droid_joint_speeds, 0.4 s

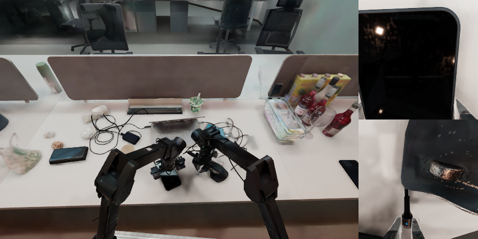R joints 35 136 117 -76 -11 68, 342 -30 34, -20 11 -97, -55 -83 2, 10. L joints -30 117 82 -53 -7 -60, 333 123 16, 6 8 -100, 49 -87 -4, 82. Camera -52 51 815, 69 4 -73, 7 -100 1

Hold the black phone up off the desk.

[-0.01, 0.00, 0.03, 0.00, -0.01, 0.17, 1.00, -0.08, -0.25, -0.40, 0.42, -0.11, 0.62, 0.53]
